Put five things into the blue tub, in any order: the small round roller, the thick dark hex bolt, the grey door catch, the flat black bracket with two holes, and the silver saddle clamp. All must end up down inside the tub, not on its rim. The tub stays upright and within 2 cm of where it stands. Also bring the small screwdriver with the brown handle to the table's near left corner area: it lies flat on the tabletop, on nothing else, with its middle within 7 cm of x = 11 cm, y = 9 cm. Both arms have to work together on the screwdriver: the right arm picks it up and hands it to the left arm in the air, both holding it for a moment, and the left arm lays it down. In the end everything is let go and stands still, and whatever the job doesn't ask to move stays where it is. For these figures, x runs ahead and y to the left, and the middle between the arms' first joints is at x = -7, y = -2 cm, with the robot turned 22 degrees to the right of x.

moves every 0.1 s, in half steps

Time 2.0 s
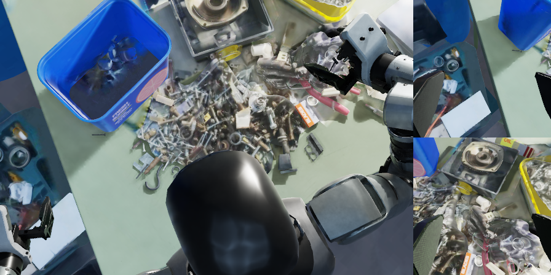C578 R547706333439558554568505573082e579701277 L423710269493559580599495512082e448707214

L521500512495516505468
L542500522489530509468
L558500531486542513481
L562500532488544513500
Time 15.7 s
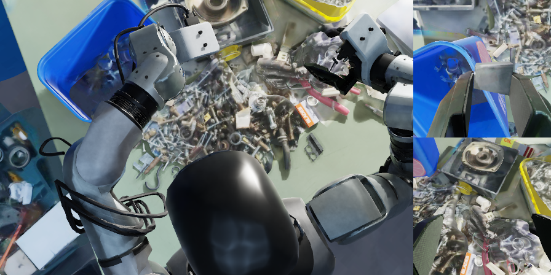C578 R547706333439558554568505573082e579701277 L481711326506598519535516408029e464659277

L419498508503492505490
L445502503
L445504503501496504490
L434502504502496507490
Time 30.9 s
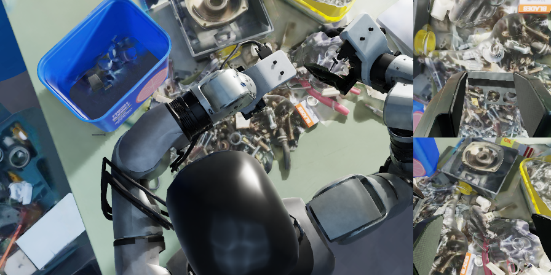C578 R547706333439558554568505573082e579701277 L519726318527593525552508415042e476674282

L451474528502500507490
L443470532502500507490
L430458543504498509490
L448472531502498507490
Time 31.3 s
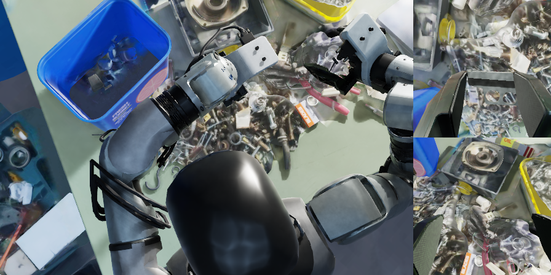C578 R547706333439558554568505573082e579701277 L509720323523594525551510414042e473668282

L445472532504498507490
L436468534504498507490
L421458544506496510490
L441470533504496507490
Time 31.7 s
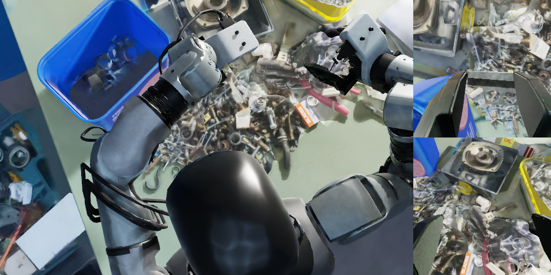C578 R547706333439558554568505573082e579701277 L500715327520595525550512414042e471663281

L436476528504498507490
L425476525504498507490
L407470528507496510490
L434476521506498510490
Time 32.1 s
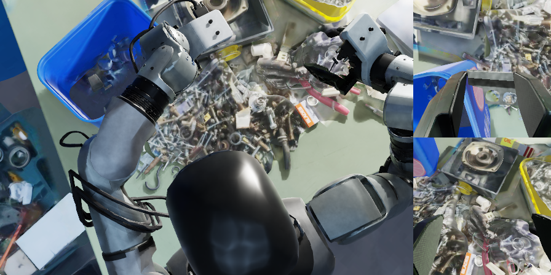C578 R547706333439558554568505573082e579701277 L489712330517595525550513415042e467661279

L434484515506498510490
L422486511504498509490
L409488508506500510490
L434492506504500509490
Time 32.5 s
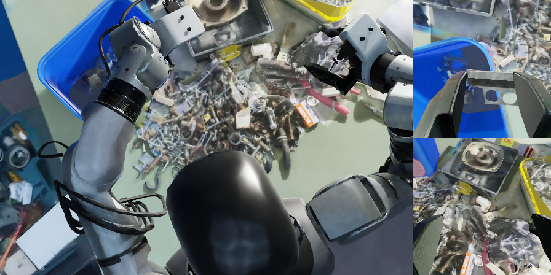C578 R547706333439558554568505573082e579701277 L477711331514596526550516415042e462660277

L435494503504500509490
L425494502504500509490e468510487
L408492501503498511490e461512483
L434492504504500509490
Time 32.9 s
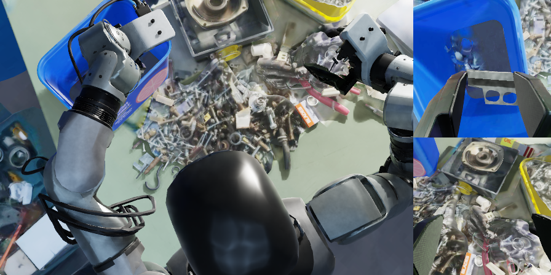C578 R547706333439558554568505573082e579701277 L465711330510596525549517415042e456662275

L436494507506500510490
L424502506506498510490
L408508501505498512490
L431504501504498509490
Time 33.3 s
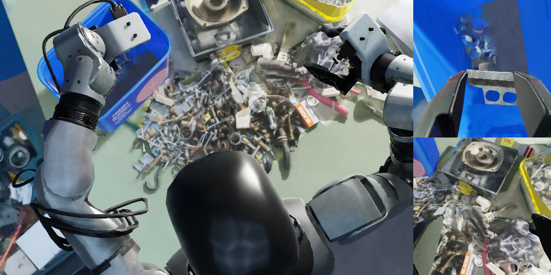C578 R547706333439558554568505573082e579701277 L455713330507596526548520414042e453664273

L449524502504500509490
L458548503503500511490
L453564504504498514490
L461536506506498510490
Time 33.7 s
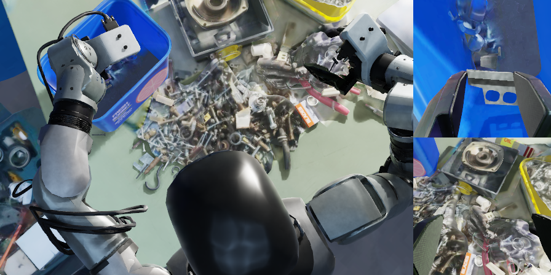C578 R547706333439558554568505573082e579701277 L449723329503597526546521414042e451669273

L471538506506498508490
L479550507506498508490
L480566505504496509490
L483544508504498507490
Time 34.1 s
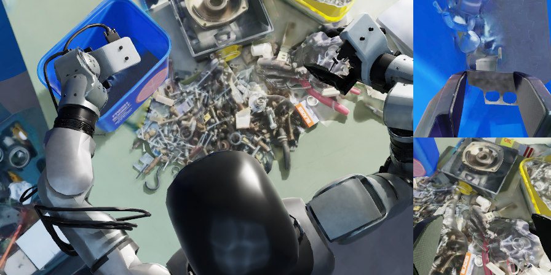C578 R547706333439558554568505573082e579701277 L447734329501596527546523414042e451675273

L481534507504498507490
L481530507505498505490
L486530506503498505490
L484522506503498505490
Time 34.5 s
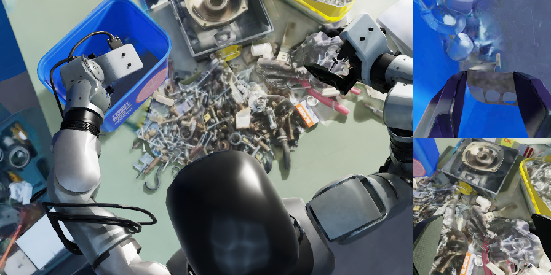C578 R547706333439558554568505573082e579701277 L447741329501596527546524414042e452680274

L484516506503498505490
L484512506503498505490
L484508506503498505490
L484506506503498505490
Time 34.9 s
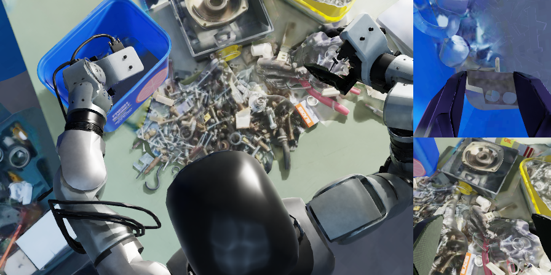C578 R547706333439558554568505573082e579701277 L447745330501596527546524414042e454683275

L484506504503498505490
L486506504503498505490
L486506504503498505490
L485506502
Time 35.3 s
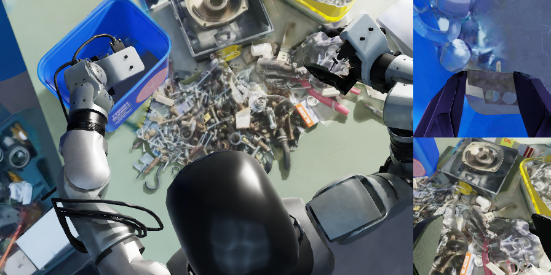C578 R547706333439558554568505573082e579701277 L447746331501596529545525415042e455684275

L484506498500498506514
L483504495498498506512
L485504494498498506510
L485496500
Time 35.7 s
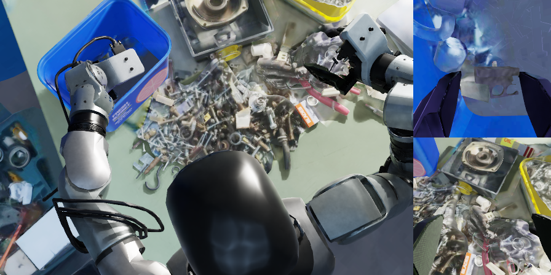C578 R547706333439558554568505573082e579701277 L447747330501596528546525414052e455685275

L487494503
L487494503
L491494504
L495496503
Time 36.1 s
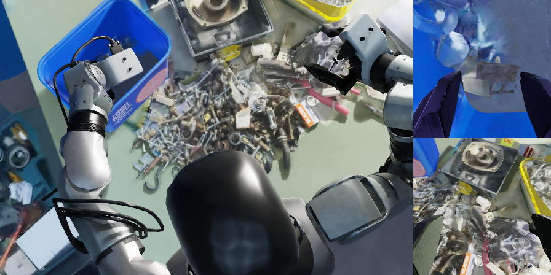C578 R547706333439558554568505573082e579701277 L445747330499596528546526415052e455685275

L496498501
hold
hold
hold
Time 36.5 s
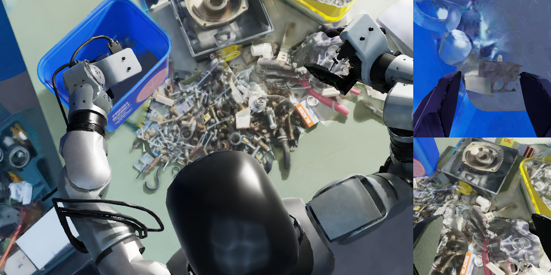C578 R547706333439558554568505573082e579701277 L445746330498596529546526415052e454683275

hold
L500454500
L500408500
L509382496497502497500
L518386488491504493500
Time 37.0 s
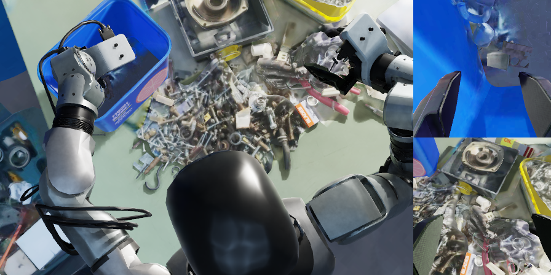C578 R547706333439558554568505573082e579701277 L444729331497595530545528415052e451673273

L530392481488510492500
L536394475488512492500
L555430466488512492486
L567462461490510493486
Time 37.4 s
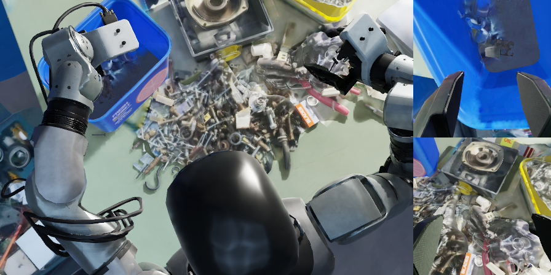C578 R547706333439558554568505573082e579701277 L450712327501597525540522411044e450662271

L579484456488510492492e491486487
L556488472493506494500e493498494
L553492473497506495500
L561498469497506495500
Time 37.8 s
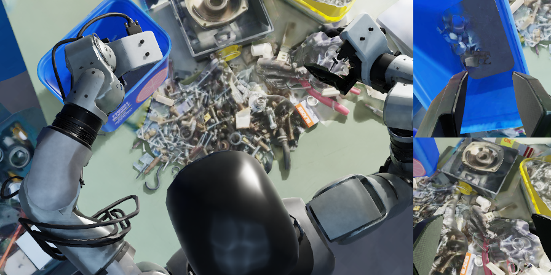C578 R547706333439558554568505573082e579701277 L460710321504598520536517408039e450661269

L576502459495508495500
L556500472495506495500
L553512467495506495500
L556520462495508495500
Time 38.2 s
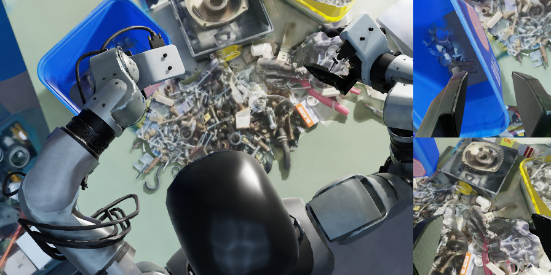C578 R547706333439558554568505573082e579701277 L468711317506598518534515407039e450660269

L568528449493510494500
L547520465495508495500
L539530463495508495500
L535542458495508495500
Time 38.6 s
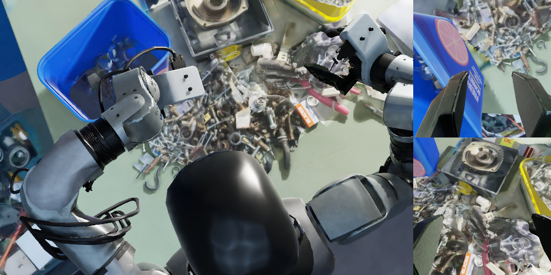C578 R547706333439558554568505573082e579701277 L476717309508599514530511405039e449663270

L538554444493508494500
L529532462497506495500
L527534464497506495500
L530542461497508495500
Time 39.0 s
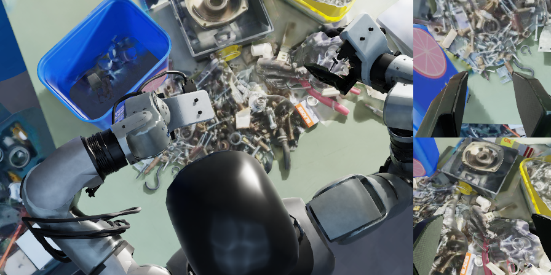C578 R547706333439558554568505573082e579701277 L480725301510599511527508404039e448669270

L533556447493510494500
L524534465497508495500
L524534465497508495500
L528544458497508495500
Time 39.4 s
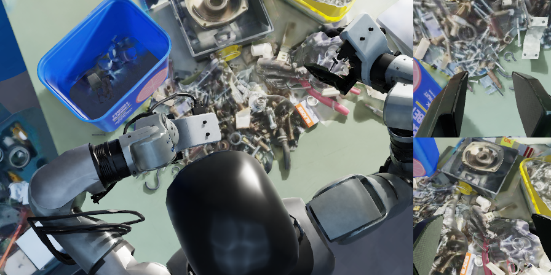C578 R547706333439558554568505573082e579701277 L484733294512599508523505403039e447676270

L531552448493510494500
L525534463497508495500
L520528472499506496500
L521528470497506495500e504510501
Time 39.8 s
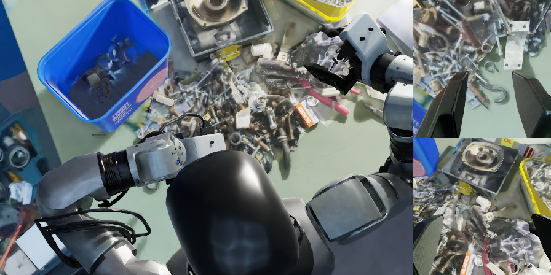C578 R547706333439558554568505573082e579701277 L487740288514599506519503402039e448683270

L521528470495506495500e505504504
L519526470493504496500
L515522475495502496500
L516518480495502496500
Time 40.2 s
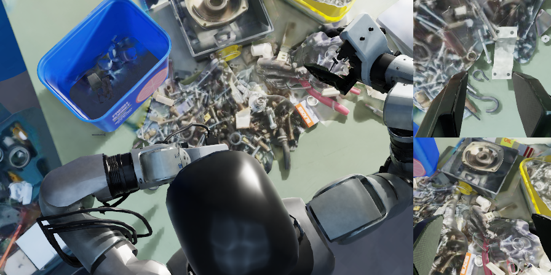C578 R547706333439558554568505573082e579701277 L489744285515599505517502401039e448684270

L513514483
L511512482e501496502
L511510484497502497500e501492502
L513510483495502495500
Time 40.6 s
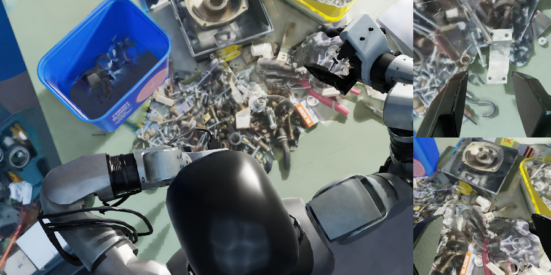C578 R547706333439558554568505573082e579701277 L489745284515599504516502401039e449684271

L511512482495502495500
L510508486
L509506490
L508502492
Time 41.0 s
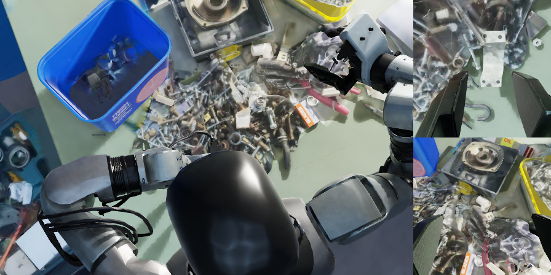C578 R547706333439558554568505573082e579701277 L490747282516599503515500401039e449684270

L508502494
L508500492
L508500492
L508500494
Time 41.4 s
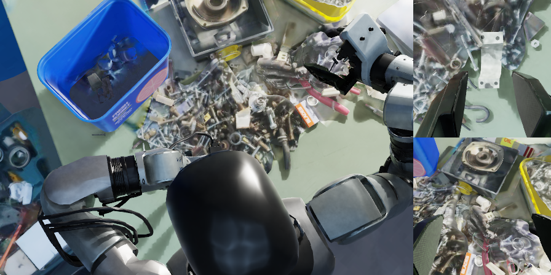C578 R547706333439558554568505573082e579701277 L490747281516599502515500401039e449685270

L505500497
hold
hold
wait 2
L482514497
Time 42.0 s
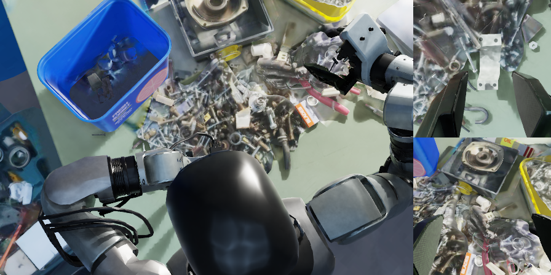C578 R547706333439558554568505573082e579701277 L491747281517599502515499401039e449685270

L466528495
L472534496
L490530497
L498520499
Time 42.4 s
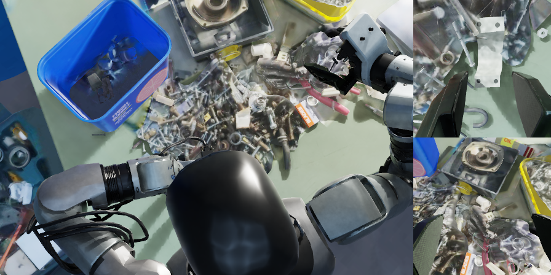C578 R547706333439558554568505573082e579701277 L487752280518598502515499401039e446686267

L497512503
L495506503501500502460
L496504501499500502460
L496502499499500502475
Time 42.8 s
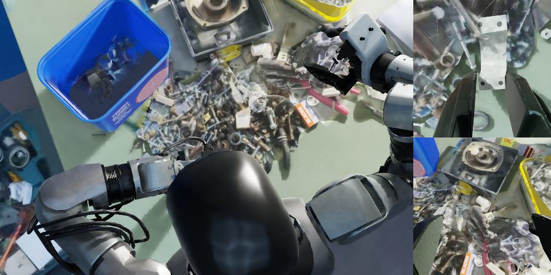C578 R547706333439558554568505573082e579701277 L487753281518598502515500401024e446687267

L496502499499500502477
L496502499499500502477
L496502499499500502477
L498488499
L498474499
L500450500
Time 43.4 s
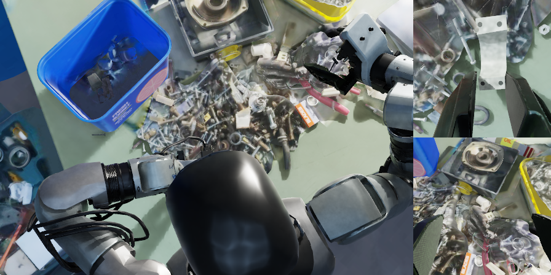C578 R547706333439558554568505573082e579701277 L487750280516599502514499401024e446685268

L504432501
L502452499
L503476497
L502492499
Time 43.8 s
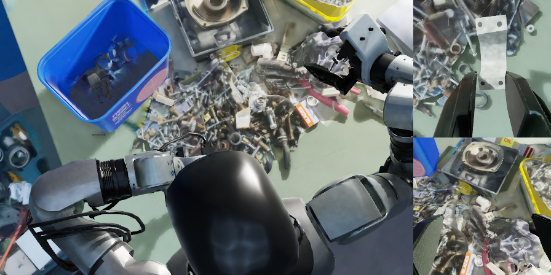C578 R547706333439558554568505573082e579701277 L487744280516599501514499401024e446681268

L501494502
L501496502
L501496502
L501496502
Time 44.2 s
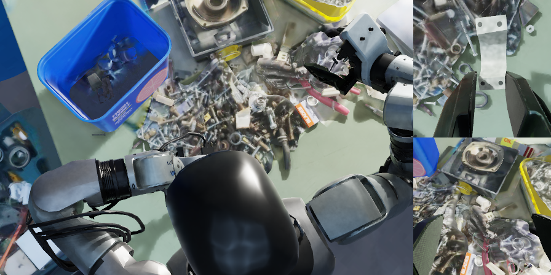C578 R547706333439558554568505573082e579701277 L487743280516599502514499401024e446681268

hold
hold
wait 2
L491468533506494502490
L480438565510488501490
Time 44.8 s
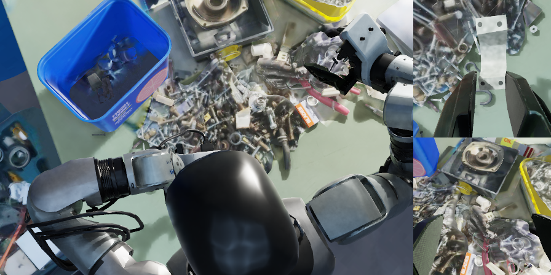C578 R547706333439558554568505573082e579701277 L486740284516599504516502401024e446678268

L474418586514484502490
L475416589515484500490
L477414591515484500490
L474414592515482500490
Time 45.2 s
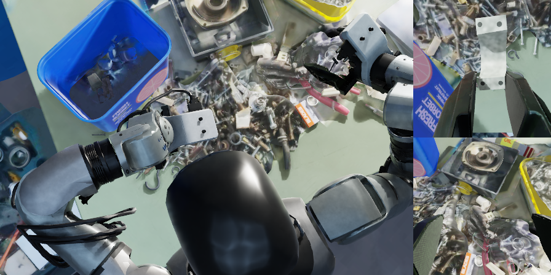C578 R547706333439558554568505573082e579701277 L482724299514598514524510404024e446667268

L467418597516482502490
L459424596516482502490
L451446586516484502490
L444464576513486504490
